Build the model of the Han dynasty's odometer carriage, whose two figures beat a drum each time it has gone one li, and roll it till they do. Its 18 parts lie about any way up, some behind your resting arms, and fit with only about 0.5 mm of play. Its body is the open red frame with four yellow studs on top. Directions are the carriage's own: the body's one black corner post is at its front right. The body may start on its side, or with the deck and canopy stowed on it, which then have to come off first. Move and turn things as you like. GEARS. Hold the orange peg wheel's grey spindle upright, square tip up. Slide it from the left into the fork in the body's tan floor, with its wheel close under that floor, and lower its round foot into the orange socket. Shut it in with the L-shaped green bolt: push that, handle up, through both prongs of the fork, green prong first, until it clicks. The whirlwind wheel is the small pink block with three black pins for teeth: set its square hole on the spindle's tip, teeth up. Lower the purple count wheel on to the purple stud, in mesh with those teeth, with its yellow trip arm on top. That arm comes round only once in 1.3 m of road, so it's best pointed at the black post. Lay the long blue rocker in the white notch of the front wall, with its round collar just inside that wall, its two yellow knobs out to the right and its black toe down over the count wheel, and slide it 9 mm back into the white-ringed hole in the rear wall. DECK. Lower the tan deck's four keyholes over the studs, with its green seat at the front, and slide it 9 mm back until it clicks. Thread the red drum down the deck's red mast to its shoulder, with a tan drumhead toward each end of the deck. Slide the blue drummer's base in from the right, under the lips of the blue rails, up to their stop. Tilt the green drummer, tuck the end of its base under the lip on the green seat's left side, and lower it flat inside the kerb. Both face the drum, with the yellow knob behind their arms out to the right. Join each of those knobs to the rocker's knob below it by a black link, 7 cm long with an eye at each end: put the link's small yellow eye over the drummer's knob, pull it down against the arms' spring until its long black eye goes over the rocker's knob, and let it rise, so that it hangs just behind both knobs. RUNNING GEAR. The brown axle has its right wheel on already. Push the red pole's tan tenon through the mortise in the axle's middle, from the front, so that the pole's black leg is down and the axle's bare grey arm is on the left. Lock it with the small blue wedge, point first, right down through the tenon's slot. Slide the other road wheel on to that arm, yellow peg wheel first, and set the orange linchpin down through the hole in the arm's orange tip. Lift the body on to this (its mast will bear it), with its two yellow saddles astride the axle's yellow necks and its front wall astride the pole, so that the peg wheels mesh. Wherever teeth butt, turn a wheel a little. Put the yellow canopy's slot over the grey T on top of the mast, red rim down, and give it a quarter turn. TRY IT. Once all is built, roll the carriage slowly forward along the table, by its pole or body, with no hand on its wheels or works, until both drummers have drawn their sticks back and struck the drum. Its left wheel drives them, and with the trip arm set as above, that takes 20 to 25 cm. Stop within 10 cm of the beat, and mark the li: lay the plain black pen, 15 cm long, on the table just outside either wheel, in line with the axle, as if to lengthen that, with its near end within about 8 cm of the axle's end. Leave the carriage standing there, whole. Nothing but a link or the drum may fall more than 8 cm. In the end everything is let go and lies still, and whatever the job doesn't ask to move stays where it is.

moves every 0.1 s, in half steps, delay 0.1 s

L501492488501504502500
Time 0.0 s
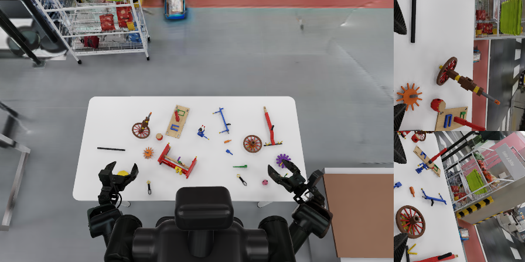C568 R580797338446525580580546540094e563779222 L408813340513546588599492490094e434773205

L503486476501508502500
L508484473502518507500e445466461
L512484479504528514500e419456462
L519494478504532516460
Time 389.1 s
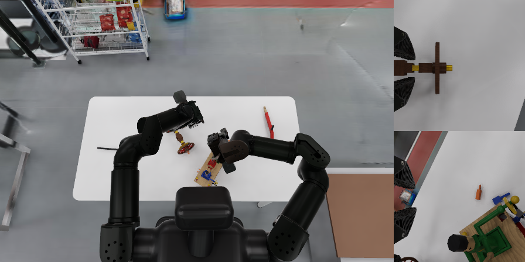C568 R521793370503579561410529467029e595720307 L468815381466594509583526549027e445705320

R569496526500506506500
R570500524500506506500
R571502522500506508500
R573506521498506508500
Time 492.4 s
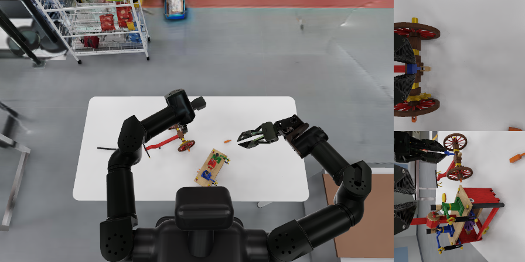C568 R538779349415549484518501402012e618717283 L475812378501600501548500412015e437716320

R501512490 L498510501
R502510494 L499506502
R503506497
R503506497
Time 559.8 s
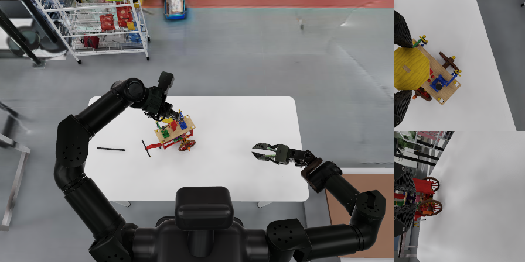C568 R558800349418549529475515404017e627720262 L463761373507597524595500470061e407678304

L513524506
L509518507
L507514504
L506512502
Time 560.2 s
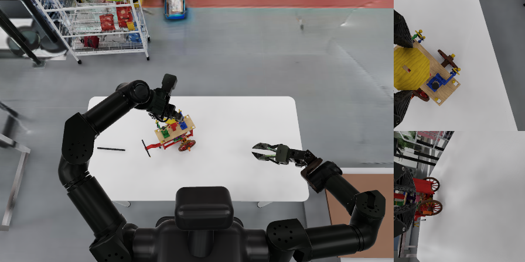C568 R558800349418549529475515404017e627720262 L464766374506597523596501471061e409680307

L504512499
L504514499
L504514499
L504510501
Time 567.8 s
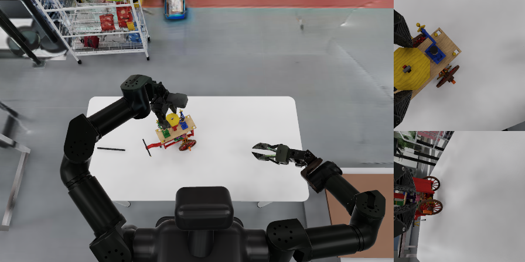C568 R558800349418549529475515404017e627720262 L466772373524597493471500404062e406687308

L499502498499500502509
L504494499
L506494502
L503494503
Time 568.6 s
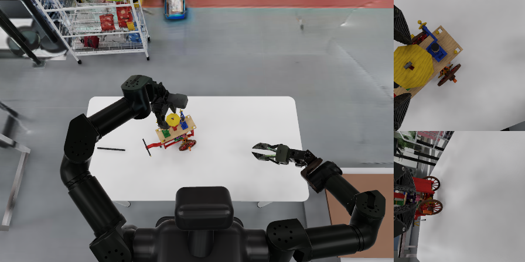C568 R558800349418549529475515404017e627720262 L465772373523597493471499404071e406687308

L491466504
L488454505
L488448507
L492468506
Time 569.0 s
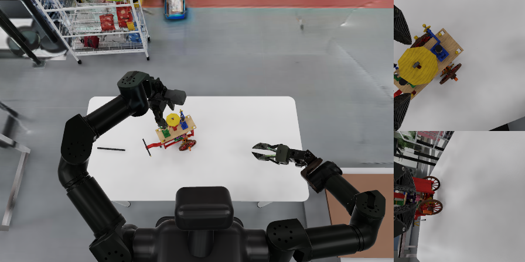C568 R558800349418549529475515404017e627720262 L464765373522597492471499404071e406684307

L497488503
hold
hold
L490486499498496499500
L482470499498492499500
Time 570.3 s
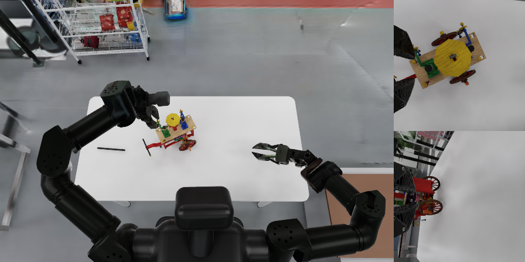C568 R558800349418549529475515404017e627720262 L449769368525597502505501400029e393685297

L474558476499478498500
L471560477501476498500
L470562475500478500500
L474564476498480499500
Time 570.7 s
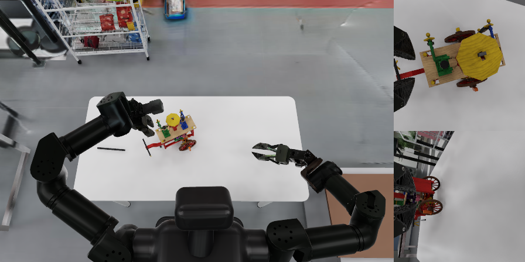C568 R558800349418549529475515404017e627720262 L442782363525597507524501403028e386692293

L477566479498478499500
L474566480498478499500
L482558482500482500500e484542489
L487550488500486500500e488538492
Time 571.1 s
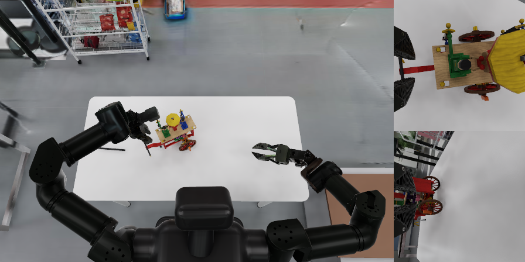C568 R558800349418549529475515404017e627720262 L437795360523597511538501408028e383698291

L495540488499490498500
L492532491499490498500
L493522496500492500500
L496520499
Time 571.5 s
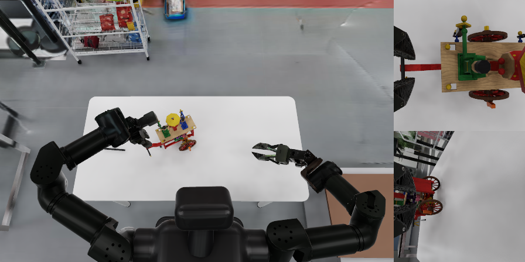C568 R558800349418549529475515404017e627720262 L436801358524596512543500410028e382703290

L500518500
L500518500500498500500
L500516500
L501518498500498500500
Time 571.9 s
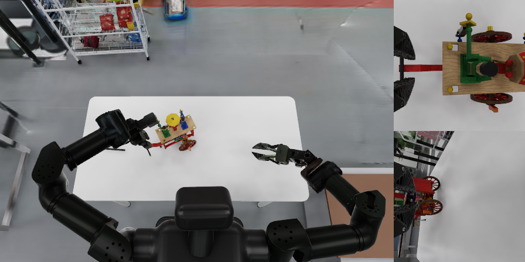C568 R558800349418549529475515404017e627720262 L435804358523596512545500411028e382704291

L502518499
L502512499
L500506500
hold
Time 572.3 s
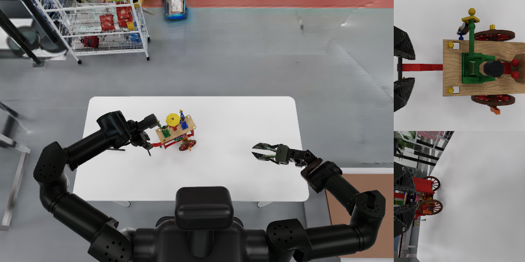C568 R558800349418549529475515404017e627720262 L436806358523596512546500411028e382705291

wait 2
L503518503
L507534504500498500500
L510542503
L508540502
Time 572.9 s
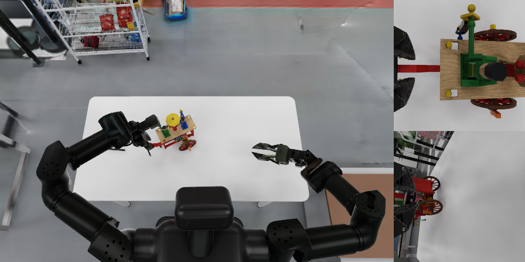C568 R558800349418549529475515404017e627720262 L437810359523596513546501411028e383707292

L508534502
L504520501
L504516501
L503516503
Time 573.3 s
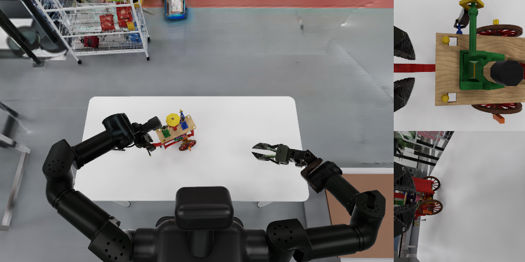C568 R558800349418549529475515404017e627720262 L438816359523596513546500411028e385710294

L504518501
L502516501
L502512501
L502512501
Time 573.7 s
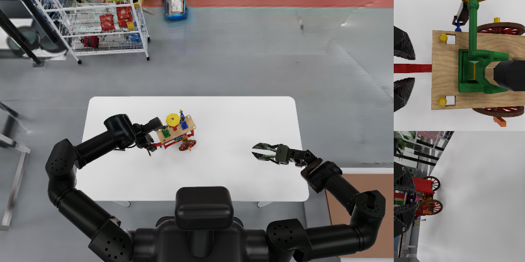C568 R558800349418549529475515404017e627720262 L439819360523596513546500411028e386711295

L504514501
L502512501
L502506501500500500472
L499502502500500500472
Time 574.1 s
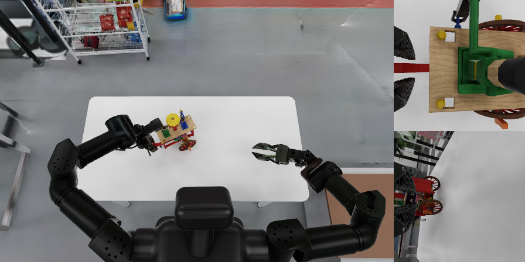C568 R558800349418549529475515404017e627720262 L439821360523596513547500411020e386712296

L500500500500500500481
L500500500500500500487
L500500500500500500487
L500500500500500500487
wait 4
L497500497
L491500495
L481498488
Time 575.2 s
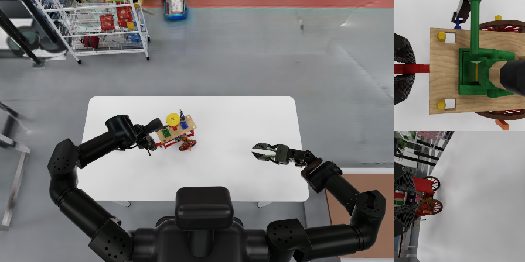C568 R558800349418549529475515404017e627720262 L439821360523596513546500411014e386712296

L473498486499500502490
L473498486
L475496486
L473498484
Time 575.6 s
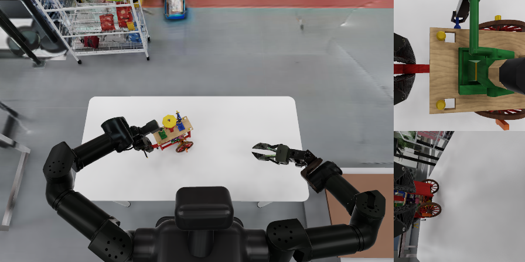C568 R558800349418549529475515404017e627720262 L434821357523597513546501411014e383711293

L473498486
L473498486
L473498486
L475498486
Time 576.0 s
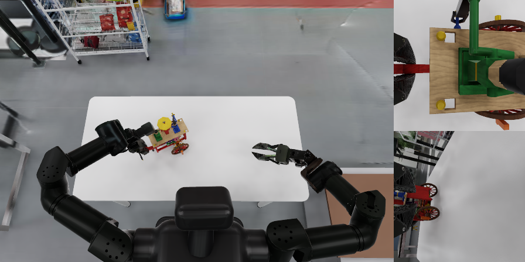C568 R558800349418549529475515404017e627720262 L428821354523597513546501411014e380711288

L475498486
L475498486
L475498486
L475498486
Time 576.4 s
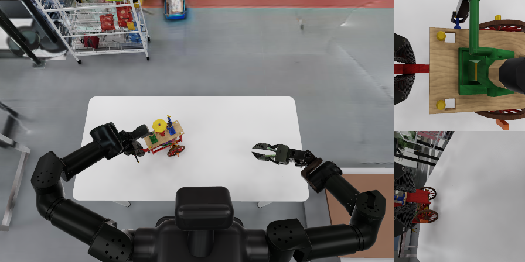C568 R558800349418549529475515404017e627720262 L423821351522597513546501411014e377711283

L475498486
L475498486
L476498489
L486498492
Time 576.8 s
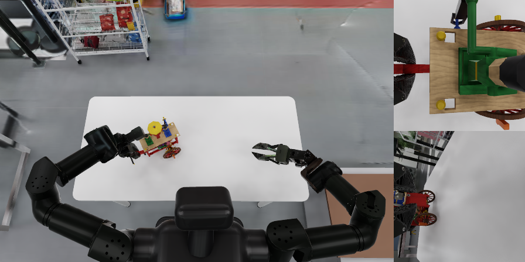C568 R558800349418549529475515404017e627720262 L418821349523597513546501411014e375711280

L489498495
L487498494
L485498494
L487498494
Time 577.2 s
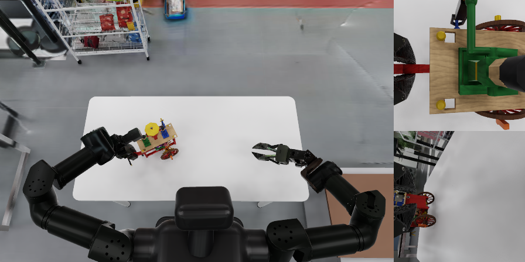C568 R558800349418549529475515404017e627720262 L415821348523597513546501411014e373711277

L489498495
L487498494
L493498496
hold
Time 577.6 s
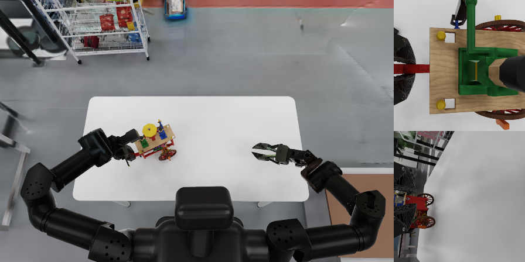C568 R558800349418549529475515404017e627720262 L413821346523597512546501411014e372711275

hold
hold
L494498498
L491498495
L483498493
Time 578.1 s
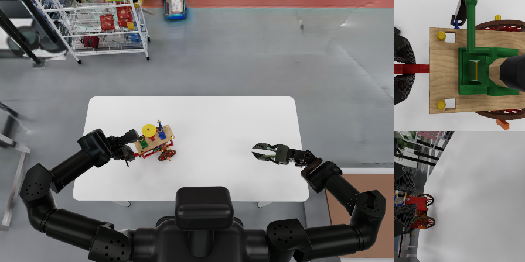C568 R558800349418549529475515404017e627720262 L412821346522597513546501411014e372711274

L480498490
L476498489
L478498490
L478498490
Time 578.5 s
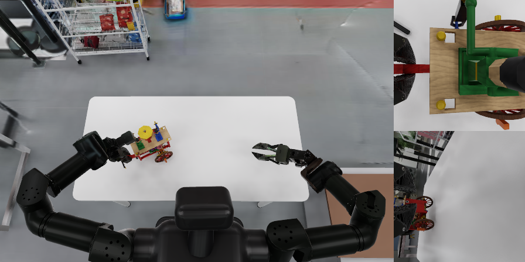C568 R558800349418549529475515404017e627720262 L408821344522597512546501411014e371711270

L478498490
L476498489
L478498490
L487498494
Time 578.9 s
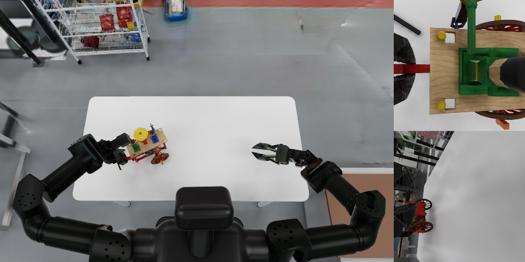C568 R558800349418549529475515404017e627720262 L403821341522597512546501411014e369712266

L490498497
L488498497
L487500494
L491498495
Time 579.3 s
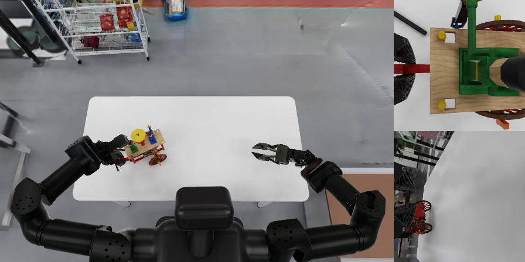C568 R558800349418549529475515404017e627720262 L401821340522597512546501411014e368712264

L489498495
L488498497
L494498498
hold
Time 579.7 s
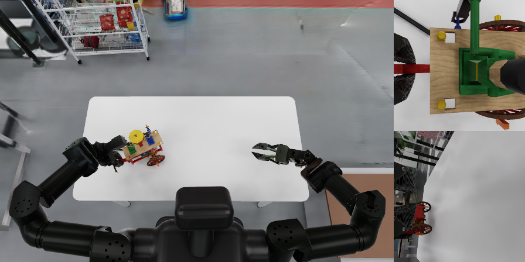C568 R558800349418549529475515404017e627720262 L399821339522597512546501411014e368712262

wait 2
L499502502
L499504502
L499504502499500502514
L500502500499500502512
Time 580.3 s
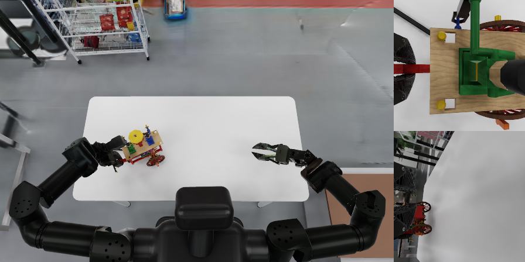C568 R558800349418549529475515404017e627720262 L399821339523597512546501411014e368712262

L500502500500500500510
hold
hold
hold
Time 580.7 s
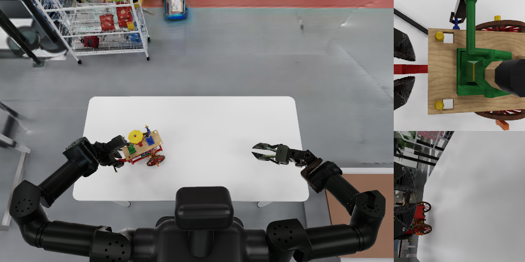C568 R558800349418549529475515404017e627720262 L399821339522597512546501411024e368712262

hold
L496492499
L495484496
L494470498
L494464498
L492454500
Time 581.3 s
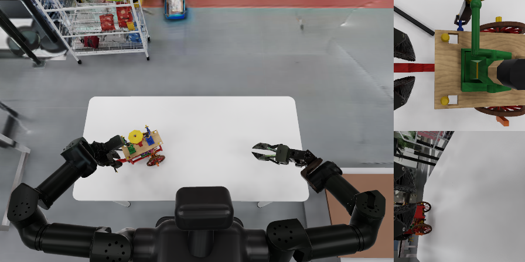C568 R558800349418549529475515404017e627720262 L397817338522597512546500411024e368712260

L490450497
L496466501
L501486502
L502498501
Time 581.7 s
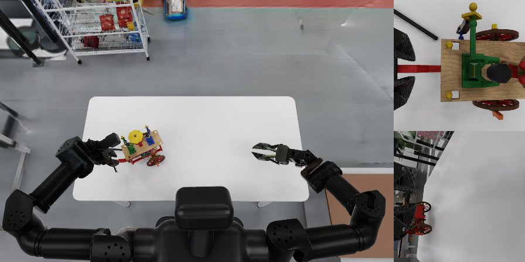C568 R558800349418549529475515404017e627720262 L396810338522597513546501411024e367712256

hold
hold
L491482504499504502500
L482464505499508504500
L462466524500518508500
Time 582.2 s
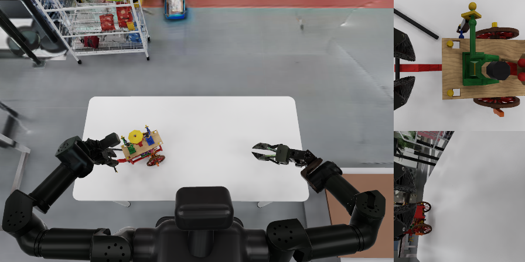C568 R558800349418549529475515404017e627720262 L395808337522597511544500410024e367712256

L450480538499528512500
L445500547498530516500
L445516547496530515500
L460518530495520509500
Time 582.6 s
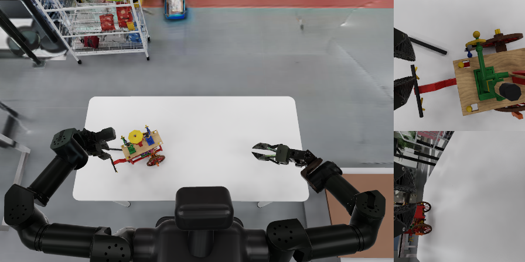C568 R558800349418549529475515404017e627720262 L386805345515599507526503403024e368710262

L458524530497518510500
L454532537497524512500
L460530532495522511500
L464530525497518510500
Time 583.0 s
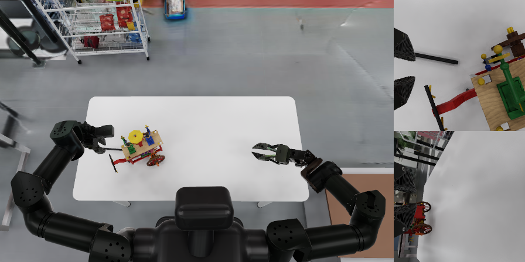C568 R558800349418549529475515404017e627720262 L378809353509600503510502400024e371710272

L471532521497516510500
L474530518498514508500
L479524515498512506500e515520527
L485516508499506504500e508518515
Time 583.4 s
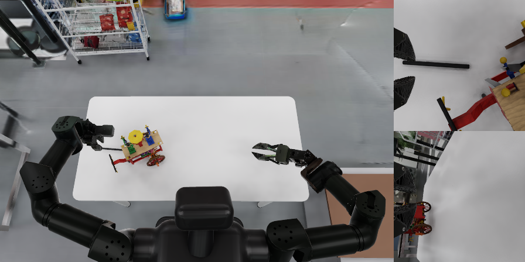C568 R558800349418549529475515404017e627720262 L372815357503600501498501400024e375711280

L496516505498504501500
L498516506
L494516505499504502500
L494516505
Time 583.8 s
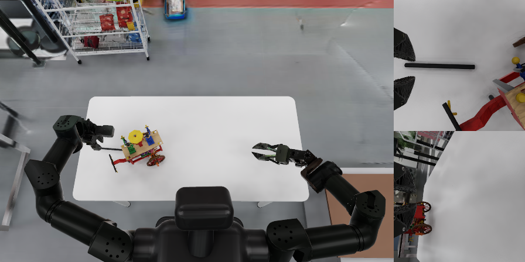C568 R558800349418549529475515404017e627720262 L371818358502600500495500400024e376713283

L497516503499504502500
L498516501
L498514501
L498508499
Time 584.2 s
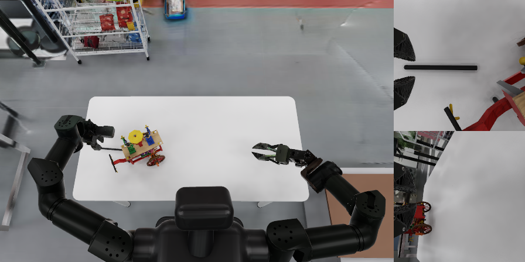C568 R558800349418549529475515404017e627720262 L370820359501600500493500400024e377714284

hold
hold
hold
L502510501489502501500
L501518502480502503500
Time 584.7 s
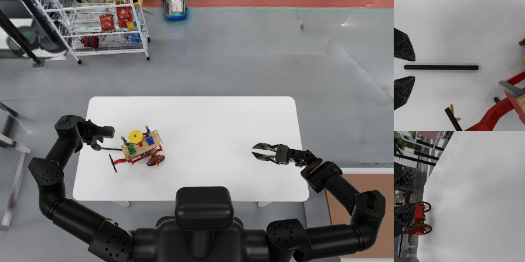C568 R558800349418549529475515404017e627720262 L369821359501600498493498400024e379715286

L502532507480502503500
L497540503485500502500
L494528498491500502500
L494524498
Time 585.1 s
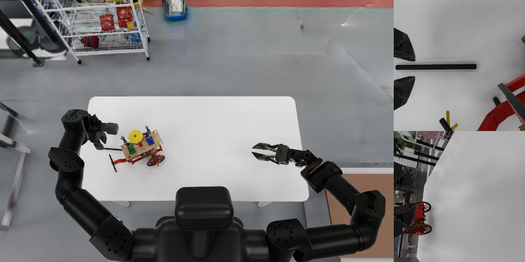C568 R558800349418549529475515404017e627720262 L371827360500599487491487401024e388721296

L496524499
L502528499
L500516500
L500512500
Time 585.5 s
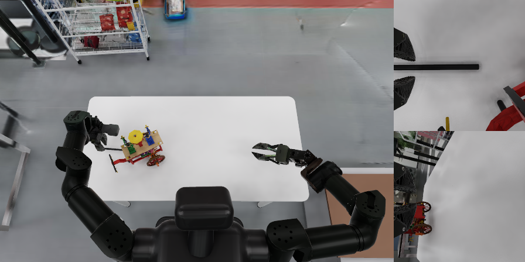C568 R558800349418549529475515404017e627720262 L370832360499599486492486401024e391726298

L502512501
L502516499
L502514501
L500512500
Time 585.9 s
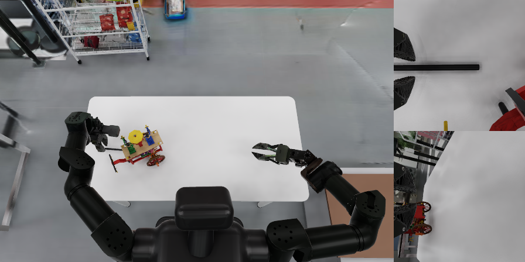C568 R558800349418549529475515404017e627720262 L370834359499599486492486401024e392728299

L501512498
L501508498500498500476
L502504501500500500476
L501500502500500500483
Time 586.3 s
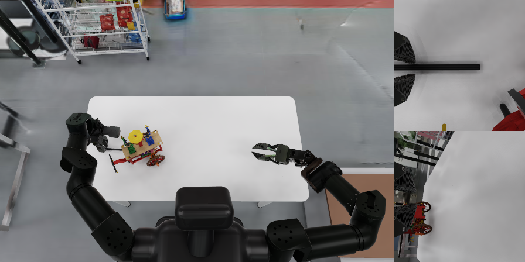C568 R558800349418549529475515404017e627720262 L370836359499599486492486401009e394729299

L502500501500500500492
L502500501500500500492
L502500501500500500492
hold
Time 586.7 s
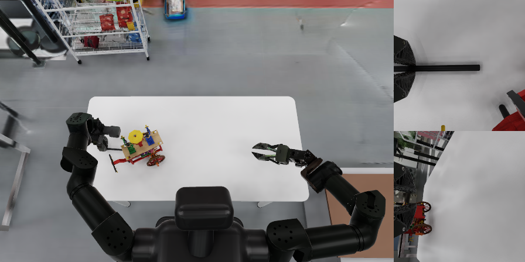C568 R558800349418549529475515404017e627720262 L370836359499599486492486401009e394729299

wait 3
L500496500
L500490500
L498480499
L496474499
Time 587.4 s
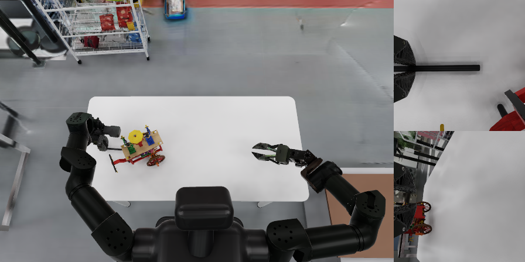C568 R558800349418549529475515404017e627720262 L370834359500599486492486401009e392727298

L497458497
L495444496
L487420486
L484408475502504499492
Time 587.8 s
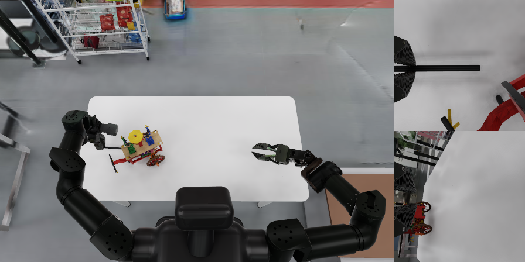C568 R558800349418549529475515404017e627720262 L369826358499599486492486401009e386720294

L481404459505510497492
L481408449505516497492
L483416435507520496492
L491422429510526495492e449494381
